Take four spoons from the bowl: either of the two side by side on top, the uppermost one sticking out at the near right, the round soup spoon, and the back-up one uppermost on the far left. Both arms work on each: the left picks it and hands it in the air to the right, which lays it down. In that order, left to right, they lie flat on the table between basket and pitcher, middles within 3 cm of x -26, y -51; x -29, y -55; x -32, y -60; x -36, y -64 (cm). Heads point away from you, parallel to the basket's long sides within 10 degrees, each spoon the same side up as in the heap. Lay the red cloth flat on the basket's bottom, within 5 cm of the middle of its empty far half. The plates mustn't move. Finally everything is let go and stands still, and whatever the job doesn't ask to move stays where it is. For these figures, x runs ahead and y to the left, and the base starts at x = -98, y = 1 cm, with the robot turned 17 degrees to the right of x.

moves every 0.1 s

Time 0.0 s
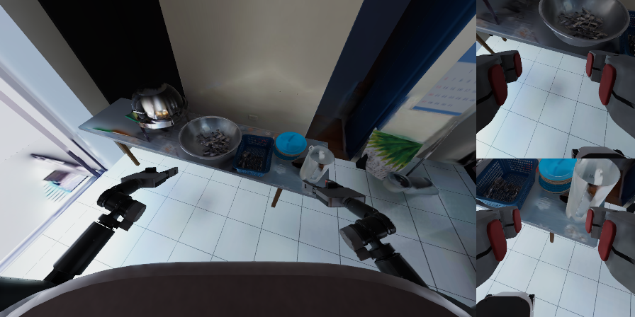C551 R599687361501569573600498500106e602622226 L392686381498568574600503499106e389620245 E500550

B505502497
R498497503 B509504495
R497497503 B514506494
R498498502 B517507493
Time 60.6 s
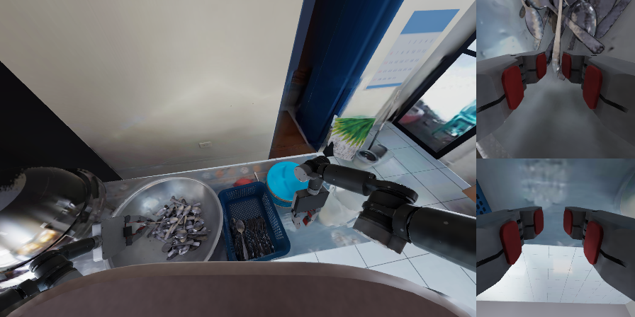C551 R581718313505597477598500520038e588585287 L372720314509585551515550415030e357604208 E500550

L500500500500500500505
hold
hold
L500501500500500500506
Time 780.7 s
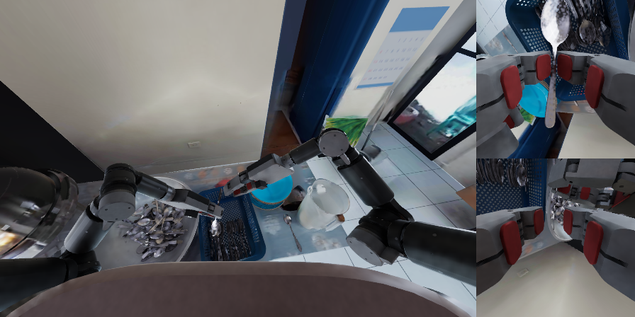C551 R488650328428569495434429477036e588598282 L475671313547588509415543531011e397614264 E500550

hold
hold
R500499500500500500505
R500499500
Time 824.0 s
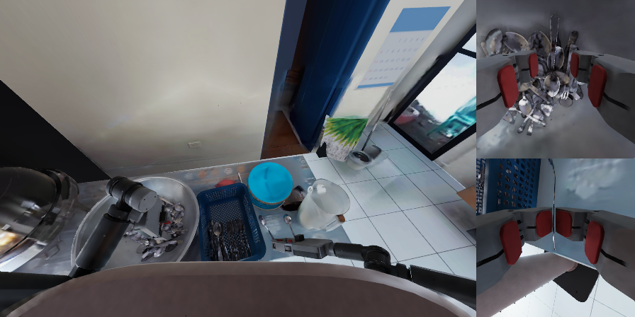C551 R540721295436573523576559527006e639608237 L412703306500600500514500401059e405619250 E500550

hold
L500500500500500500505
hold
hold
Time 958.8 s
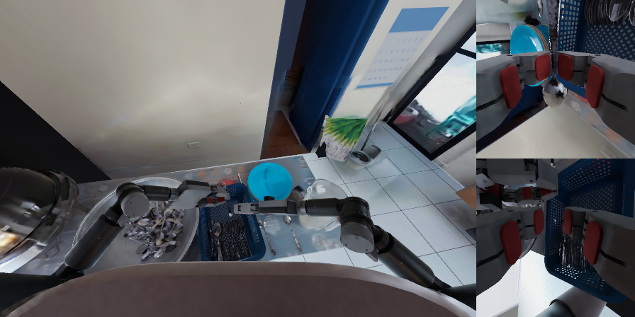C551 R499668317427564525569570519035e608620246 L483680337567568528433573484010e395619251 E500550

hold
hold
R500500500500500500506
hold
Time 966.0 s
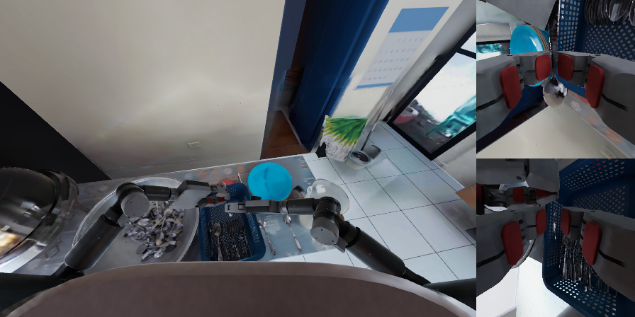C551 R487678322427564525568570520029e598621248 L483680337567568528433573484010e395619251 E500550

hold
hold
R500500500500500500505
hold
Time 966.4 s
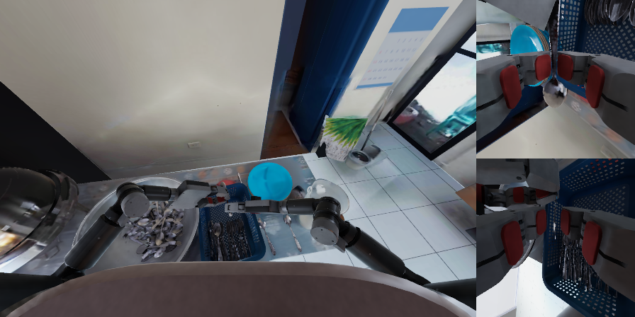C551 R487678322427564525568570520029e598621248 L483680337567568528433573484010e395619251 E500550

hold
hold
hold
hold
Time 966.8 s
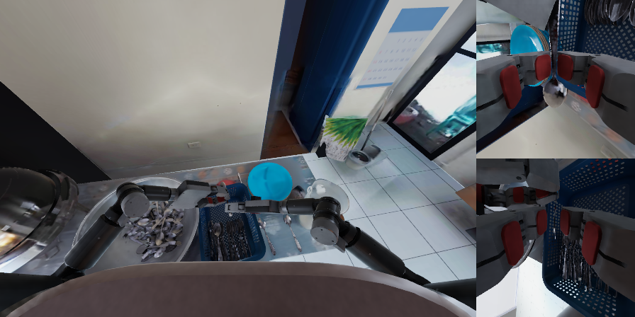C551 R487678322427564525568570520024e598621248 L483680337567568528433573484010e395619251 E500550

hold
hold
hold
hold
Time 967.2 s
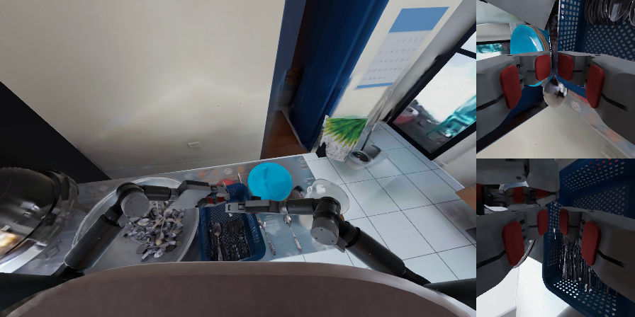C551 R487678322427564525568570520024e598621248 L483680337567568528433573484010e395619251 E500550

hold
hold
hold
hold
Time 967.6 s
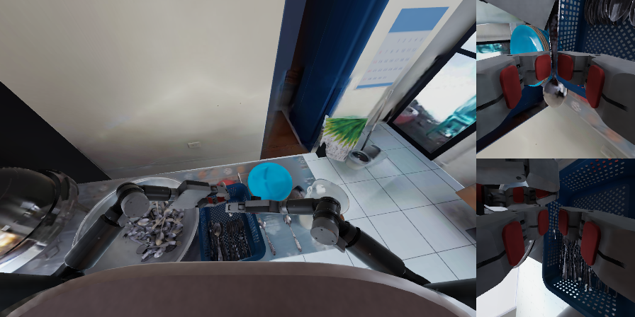C551 R487678322427564525568570520024e598621248 L483680337567568528433573484010e395619251 E500550

hold
hold
hold
hold
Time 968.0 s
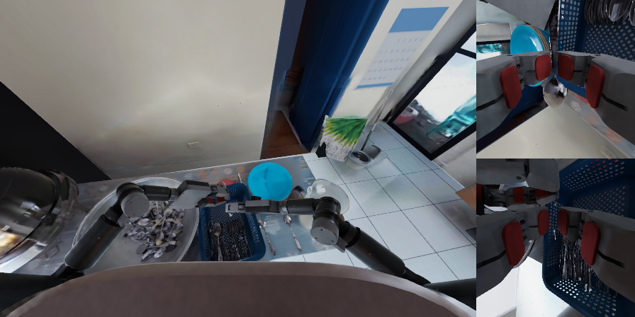C551 R487678322427564525568570520026e598621248 L483680337567568528433573484010e395619251 E500550

R500499500500500500505
hold
hold
hold
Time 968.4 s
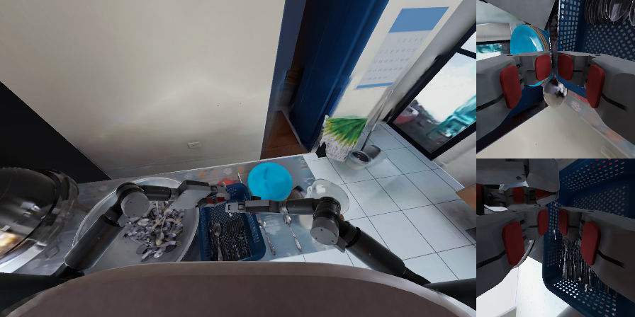C551 R487678322427564525568570520023e598621248 L483680337567568528433573484010e395619251 E500550

R500500500500500500505
hold
hold
hold
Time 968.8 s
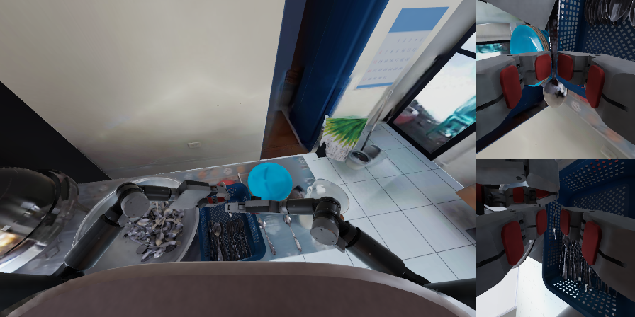C551 R487678322427564525568570520027e598621248 L483680337567568528433573484010e395619251 E500550

hold
hold
hold
R500499500500500500505
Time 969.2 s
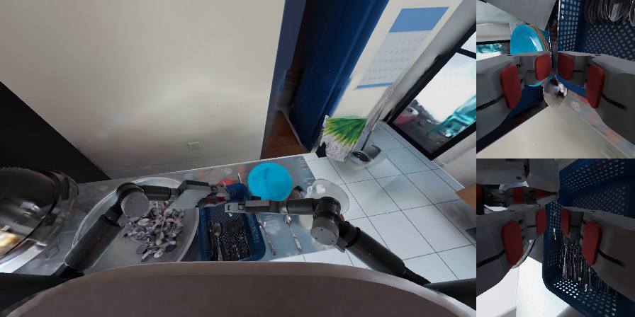C551 R487678322427564525568570520028e598621248 L483680337567568528433573484010e395619251 E500550

hold
hold
hold
hold
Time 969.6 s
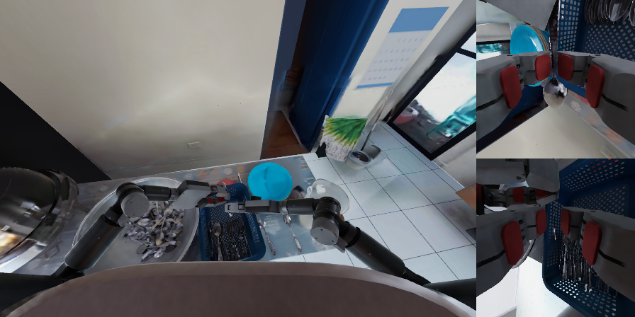C551 R487678322427564525568570520028e598621248 L483680337567568528433573484010e395619251 E500550

R499501501
R498502501
R498502501
R499501501
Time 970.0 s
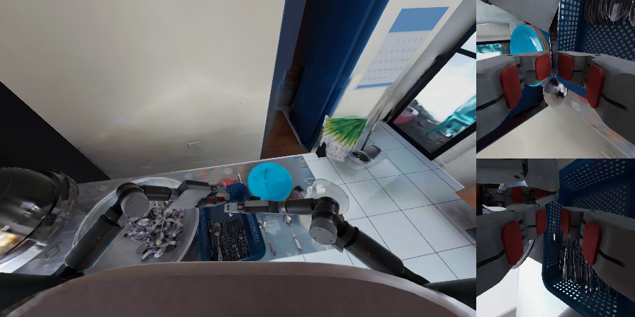C551 R487679322427564525568570520028e598621248 L483680337567568528433573484010e395619251 E500550

R499501501
R498501501500500500494
R498501500
R499502500500500500507
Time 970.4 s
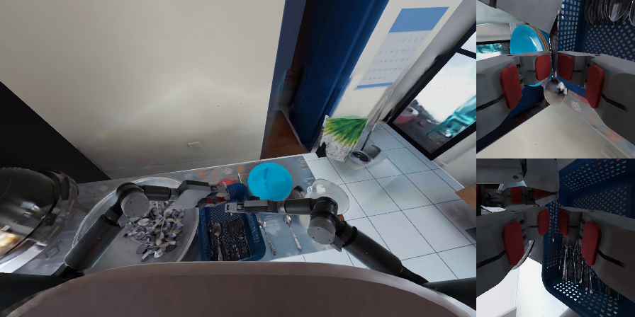C551 R486679322427564525568570519020e597621249 L483680337567568528433573484010e395619251 E500550

R499502501
R498501500
hold
R499500501500500500496
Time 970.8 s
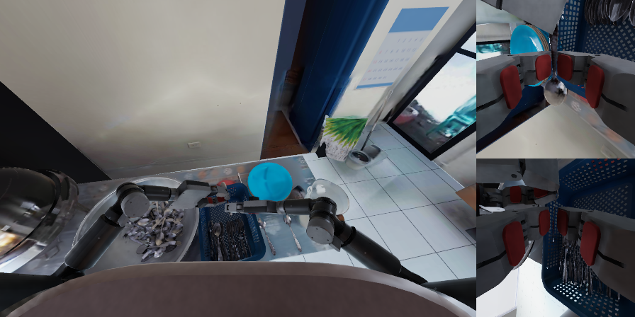C551 R485680323427564525568570519016e597621249 L483680337567568528433573484010e395619251 E500550

R499501501500500500494
hold
R499500500
R499500500500500500496
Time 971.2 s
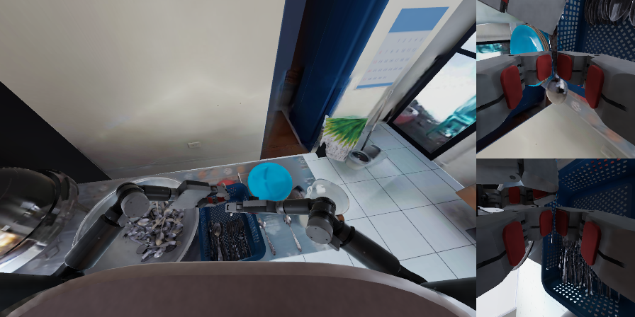C551 R485680323427564525568570519011e596621249 L483680337567568528433573484010e395619251 E500550

R499500500
R499500500500500500505
hold
R500500501500500500506
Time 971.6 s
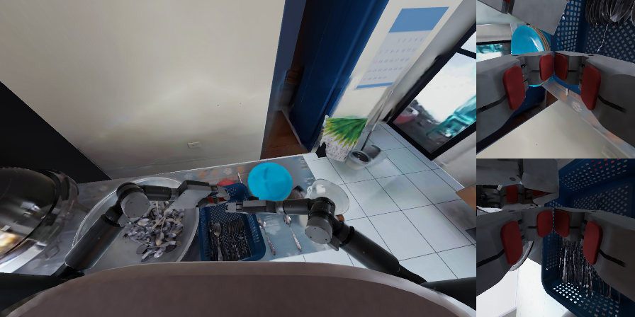C551 R485680323427564525568570519005e596621249 L484680337568568528433573484010e395619251 E500550

hold
R500500500500500500507
hold
R500500500500500500506
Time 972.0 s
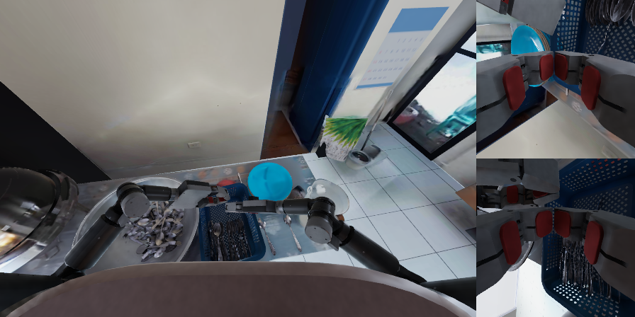C551 R485680323427564525568570519004e596620249 L484680337568568528433573484010e395619251 E500550

R500500500500500500505
R500500500500500500505
R499500500500500500505
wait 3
R505496498500500500526 L500500500500500500513
R509492497500500500526 L500499500500500500513
R510491497500500500508
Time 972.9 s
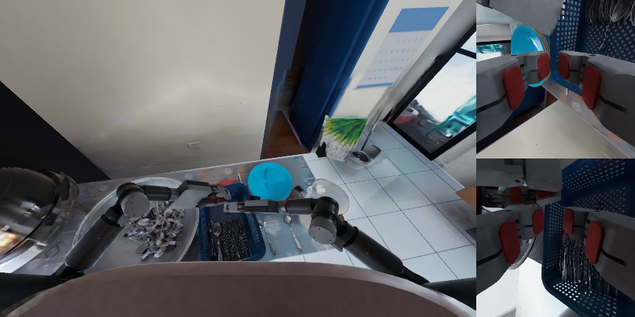C551 R487678323427564525568570520031e598621248 L483680337568568528433573484021e395619251 E500550

R510491497
R510491496
R511491497500500500507
R511492498 L500500500500500500506
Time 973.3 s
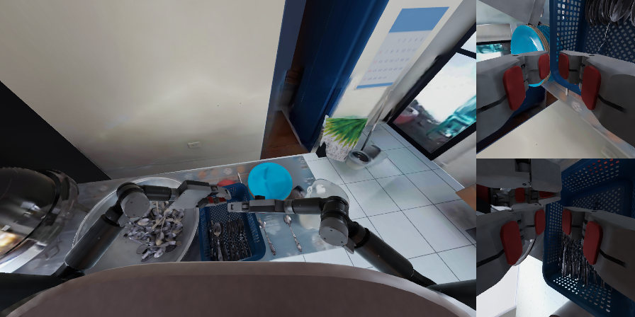C551 R491674321427564525568570520029e602621247 L483680337568568528433573484022e395619251 E500550

R511492498
R511492497
R511492498
R510493498
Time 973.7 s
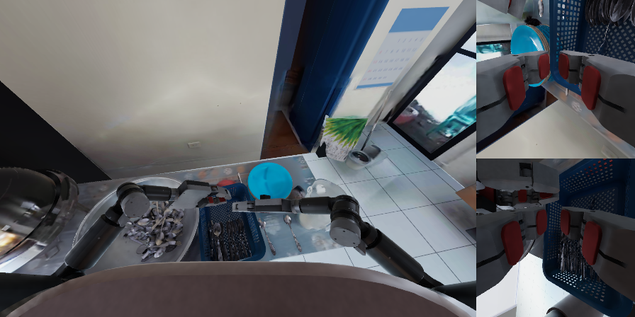C551 R496671320427564525568570520028e605620247 L483680337568568528433573484020e395619251 E500550

R510493498 L500502500499500502540
R511493499500500500505 L500504499498501503540
R512493499 L501504500498501503523
R513493499 L500505500498500504510
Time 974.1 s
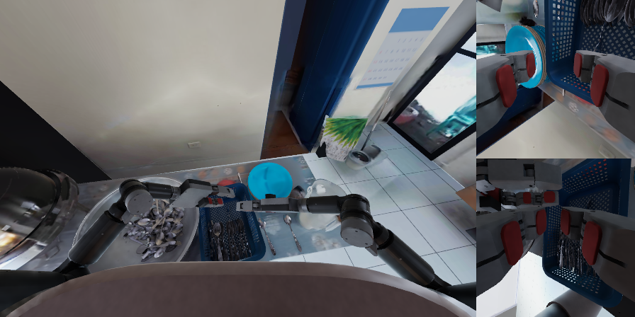C551 R501668320427564525568570520031e609620246 L483682337564572526430569483070e396619254 E500550

R512493499500500500505 L501505500498501504500
R512493499 L501504500498501503500
R513493499 L500504500499500503500
R508495500500501500505 L500503500499500502507
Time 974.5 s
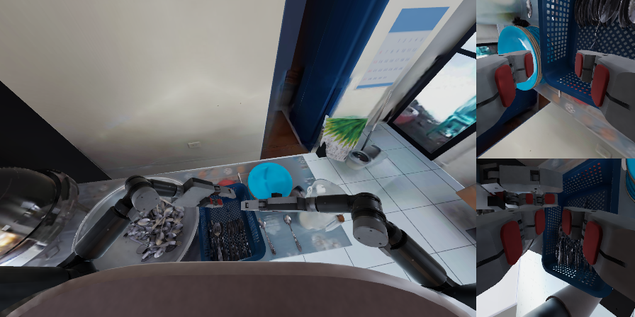C551 R506665319427564525568570520032e614619246 L483684337561576524426565482071e398617257 E500550

R508496500 L501503500499501502500
R511494500 L500503500499501503500
R513493500500500500506 L500504499498500503505
R513493500 L501504500498500503500
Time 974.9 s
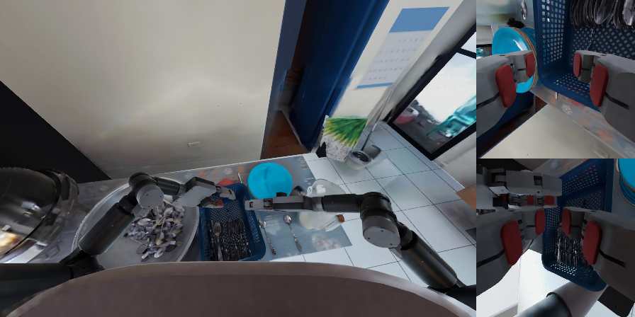C551 R510663319427564525568571519032e616618245 L483686336558578522424562481068e400616259 E500550

R513493500 L501504500499501503500
R512494500 L500504500499501503500
R512494500 L500505500498501504500
R513493500 L501504500498501503500
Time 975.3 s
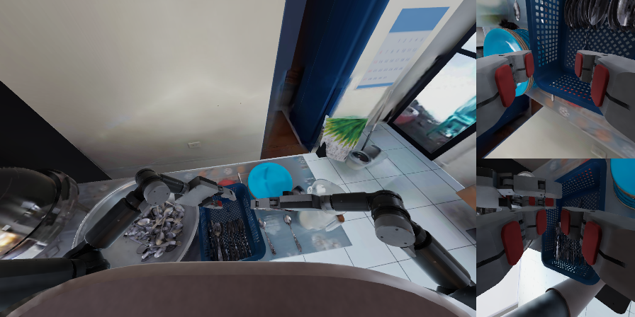C551 R515660318427564525568571519027e621616245 L483689336554582519420557480071e402615263 E500550

R513493499 L501503500499500503500
R513493500500500500506 L500504500499500503500
R512494500e515491503 L501504500498501503506
R511495500 L500503500498501503500
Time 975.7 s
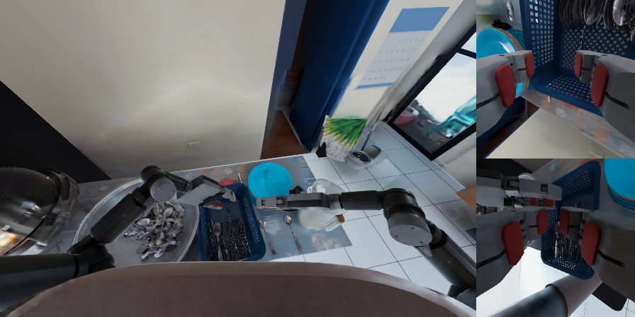C551 R520658318427563525568571519025e626614245 L482690336551585517418553480070e404613265 E500550

R511495500500500499505 L501502500499500503500
R510495500e518482502 L501503500499500502505
R508495499 L501501500499501502500
R509498499500500499505 L500502500
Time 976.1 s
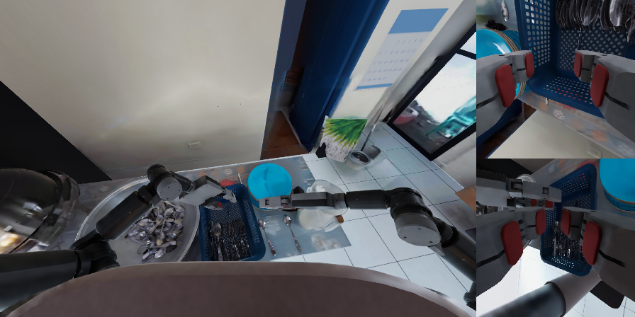C550 R529658322427564524568571520030e640609251 L487694339547587516416550478070e411612269 E500550

R508497499500500499505 L501501500499500501500
R507498499e536458518 L500502500
R507498500e530461516 L500501500499500502500
R509500498 L500501500
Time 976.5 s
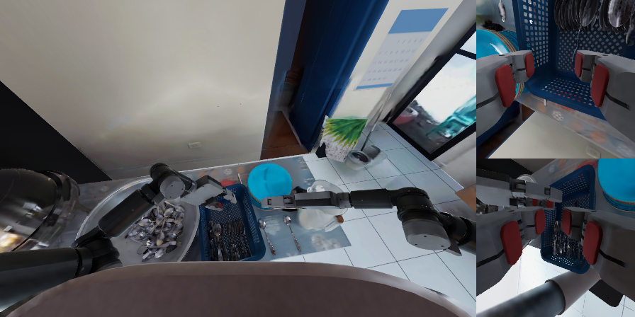C550 R531656321427564524568570520031e653595258 L487695338545588514415548477070e413611271 E500550

R506500499 L501500500
R503500500 L500502500499501502500
R501499500500500500506 L500503500
R500499500 L501501501500500502500
